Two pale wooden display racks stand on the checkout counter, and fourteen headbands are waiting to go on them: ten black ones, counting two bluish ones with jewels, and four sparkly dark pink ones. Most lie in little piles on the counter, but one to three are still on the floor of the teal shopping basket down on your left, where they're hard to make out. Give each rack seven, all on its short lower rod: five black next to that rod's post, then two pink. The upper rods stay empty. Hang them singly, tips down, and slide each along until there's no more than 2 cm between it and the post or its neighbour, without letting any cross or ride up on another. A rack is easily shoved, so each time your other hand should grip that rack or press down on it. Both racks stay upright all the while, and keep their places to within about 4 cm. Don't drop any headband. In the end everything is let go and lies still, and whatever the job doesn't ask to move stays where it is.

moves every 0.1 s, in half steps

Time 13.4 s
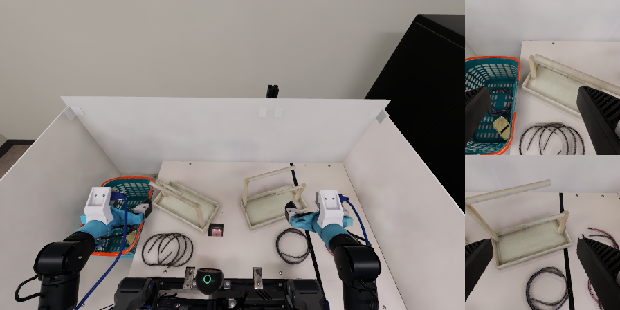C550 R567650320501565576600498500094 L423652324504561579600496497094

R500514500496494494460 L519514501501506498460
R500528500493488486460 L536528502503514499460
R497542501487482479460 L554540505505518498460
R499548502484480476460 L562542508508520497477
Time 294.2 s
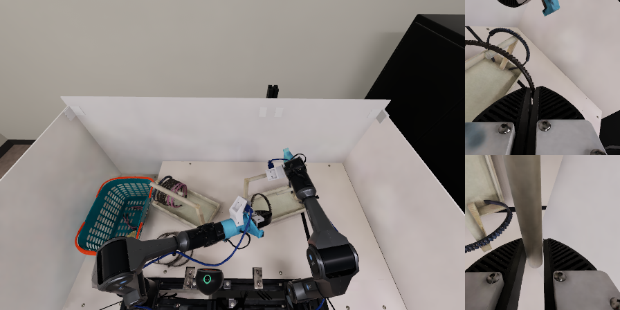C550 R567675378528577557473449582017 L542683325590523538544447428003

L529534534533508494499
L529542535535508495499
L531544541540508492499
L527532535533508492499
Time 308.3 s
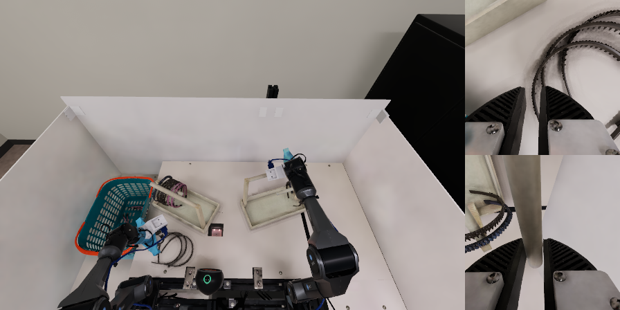C550 R567675378528577557473449582017 L425729319520594529562511422015

L498526504
L498520504
L499512502
L499504502
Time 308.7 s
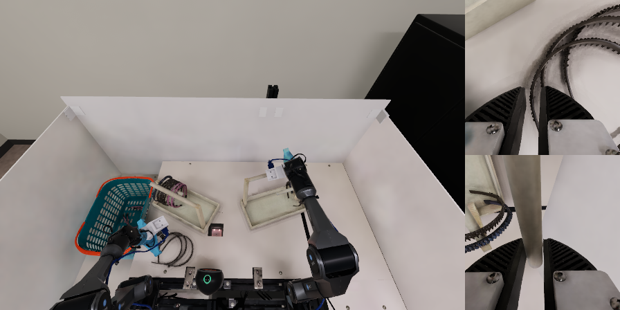C550 R567675378528577557473449582017 L425732319520593530562511422015

hold
hold
hold
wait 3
L500500500500500500485
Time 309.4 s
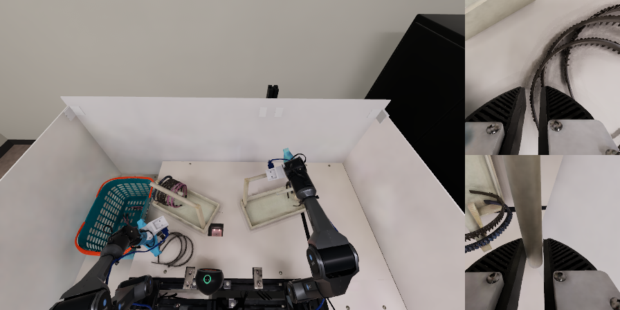C550 R567675378528577557473449582017 L425732319520593530562511422010

L500500500500500500485
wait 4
L500494500
L500486500
L500478500
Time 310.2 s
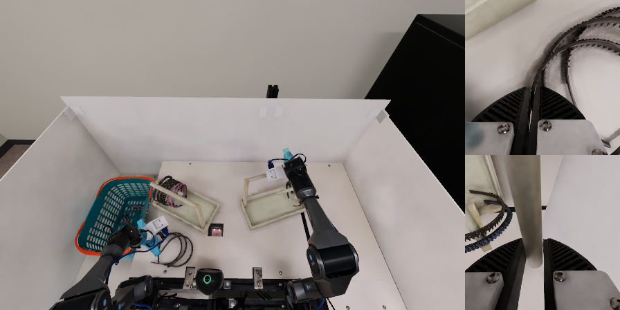C550 R567675378528577557473449582017 L425732319520593530562511422004

L499470502
L499462502
L500458500
L500450500
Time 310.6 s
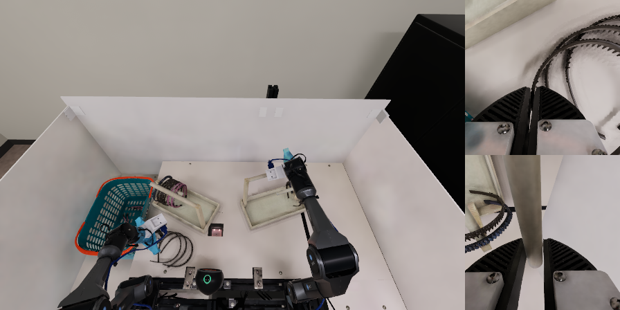C550 R567675378528577557473449582017 L424727320520593530563511423004

L501446498
L499460497
L501478498
L501488498
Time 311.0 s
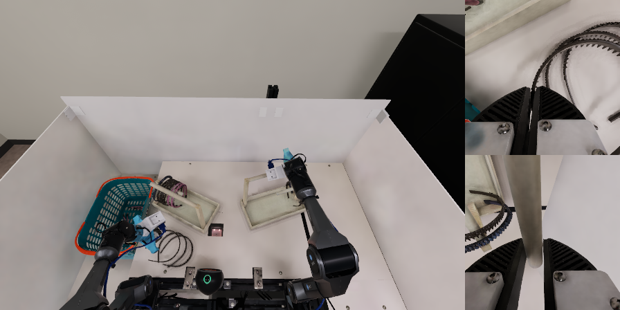C550 R567675378528577557473449582017 L425722319520593529563510423004

L500490500
L500490500
L500490500
L499492502
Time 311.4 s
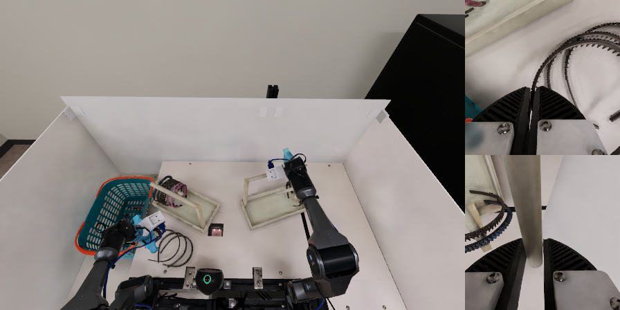C550 R567675378528577557473449582017 L424721320520593530563511423004

L500496500
hold
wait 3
L516472502503504497498
L532446507509506495498
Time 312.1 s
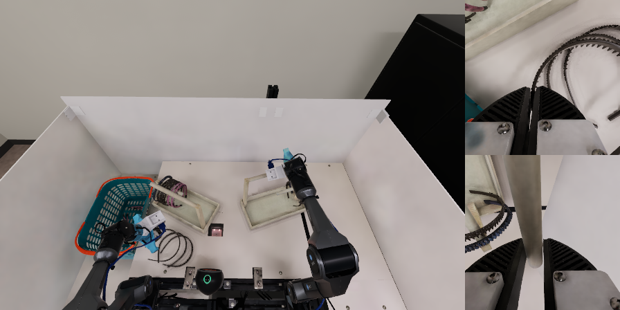C550 R567675378528577557473449582017 L426719320521593531561512422004

L551414508513508490498
L562396506515510489498
L570386503516512487498
L574384500517512485498
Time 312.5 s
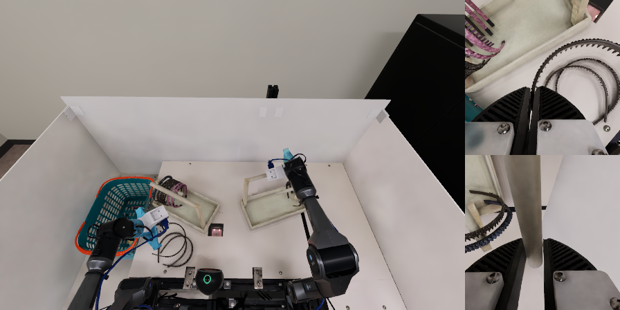C550 R567675378528577557473449582017 L436701321529588538556516419004

L577388497517512485498
L580390494517512485498
L581400492513514484498
L577410491511514485498
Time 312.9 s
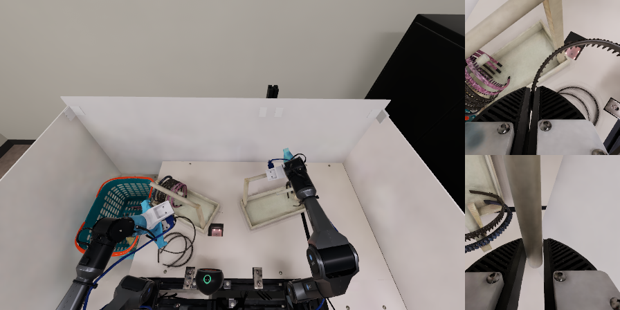C550 R567675378528577557473449582017 L450683321539581543550520416004

L585422487506516485498
L591430488503518488498
L592450492499516491498
L589470500495516496498
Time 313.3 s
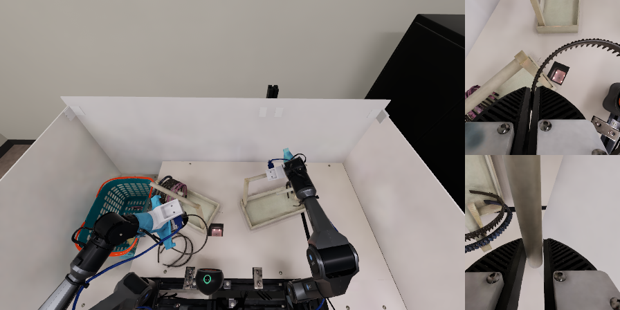C550 R567675378528577557473449582017 L465670318550577540541520411004

L587482505492514499498
L562490508494510500498
L562502517493508501498
L570516524491510505498
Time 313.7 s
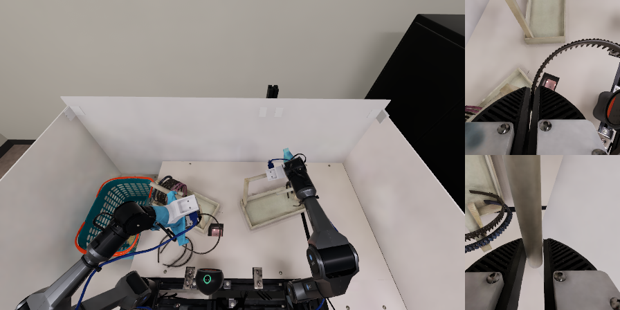C550 R567675378528577557473449582017 L476669318552579532534516407004

L579518528491512507498
L578530532491512507498
L574542535490512509498
L574548537492512510498
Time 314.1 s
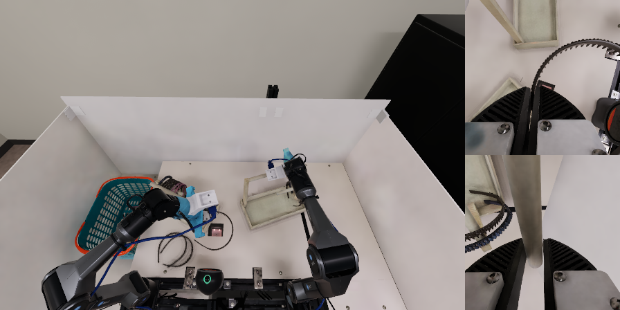C550 R567675378528577557473449582017 L487675323548584524528511405004

L558534528496510505498
L556540523497510503498
L557548523495510502498
L564560524494512504498
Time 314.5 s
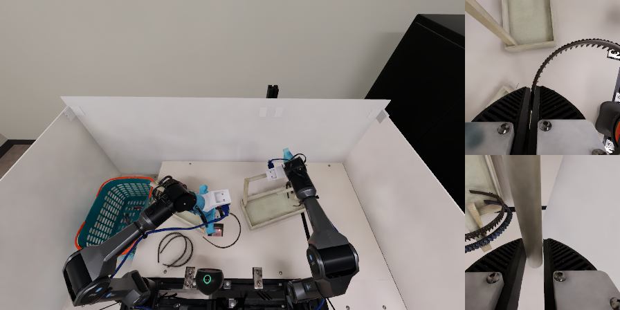C550 R567675378528577557473449582017 L495683326545588517522508403004

L563570519494512504498
L561574514494512504498
L560574512495512502498
L544552509497508501498
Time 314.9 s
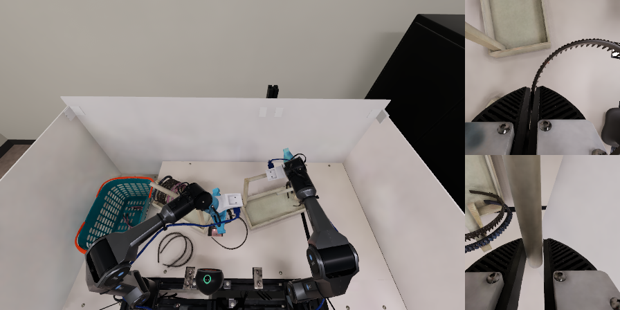C550 R567675378528577557473449582017 L502695327541591511515505401004

L542554504497508501498
L541562500497508501498
L545576497495510502498
L536564497495508502498
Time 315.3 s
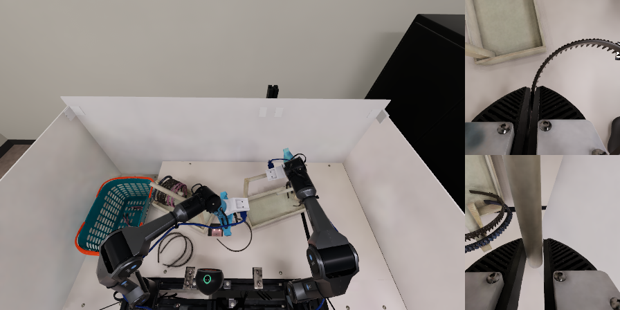C550 R567675378528577557473449582017 L508704327539592507510503401004

L530570491495508502498
L529576486495508502498
L530582484495508502498
L527588481494508504498
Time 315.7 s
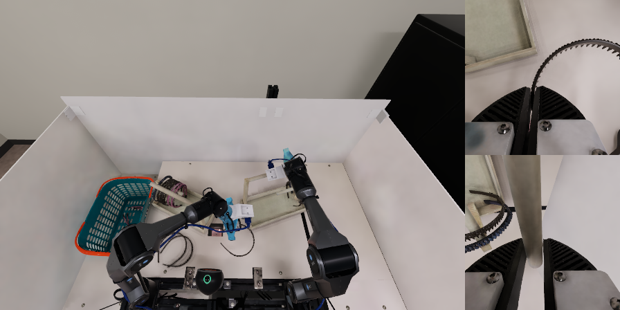C550 R567675378528577557473449582017 L512715325537593502505500400004

L525584482497508503498
L519568484497506501498
L513560490
L509552495
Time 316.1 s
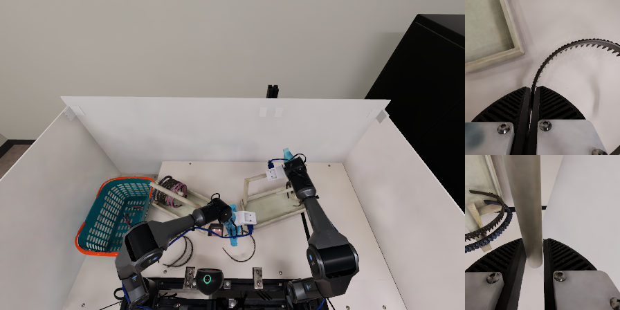C550 R567675378528577557473449582017 L514725322536593500502499400004

L507548499
L504536500
L504532500
L504530500
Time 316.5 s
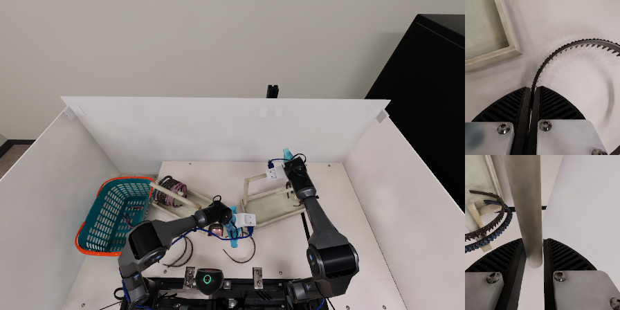C550 R567675378528577557473449582017 L514729322536593500502499400004

L503530499
L501530498
L501530498
L503530499
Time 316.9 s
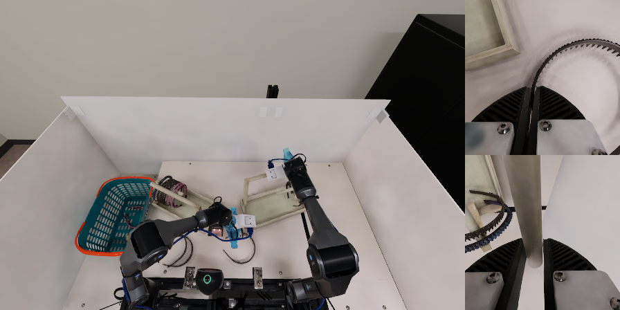C550 R567675378528577557473449582017 L514732322536593500502499400004

L502528501
L500522500
L500518500
L500514500498500499514
